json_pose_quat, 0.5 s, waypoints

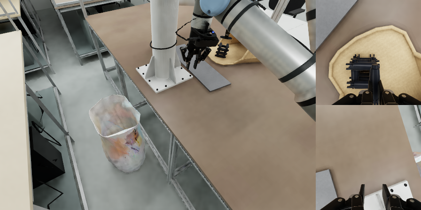R -22 -232 195, -12 -2 -99, -92 37 10, 33. L 443 -38 136, 0 1 -100, 82 58 0, 12. Camera -474 -682 634, 34 57 -75, 85 -52 -2
{"right": {"position": [-0.022, -0.232, 0.195], "rotation": [0.054, 0.561, -0.825, -0.024], "gripper": 0.033}, "left": {"position": [0.443, -0.038, 0.136], "rotation": [0.001, -0.459, -0.888, -0.002], "gripper": 0.012}}

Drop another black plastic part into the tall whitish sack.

{"right": {"position": [-0.022, -0.232, 0.196], "rotation": [0.054, 0.563, -0.825, -0.024], "gripper": 0.032}, "left": {"position": [0.444, -0.039, 0.145], "rotation": [0.002, -0.458, -0.889, -0.002], "gripper": 0.000}}
